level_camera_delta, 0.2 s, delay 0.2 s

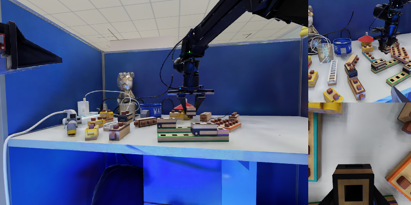R 139 60 552, 3 98 22, 100 -1 -8, 31. L -211 -68 273, 54 -1 84, 84 0 -54, 88. Camera 124, 0 4 100, 100 1 0

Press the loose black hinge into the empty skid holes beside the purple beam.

R499493488495462498486 L500500500500500500500
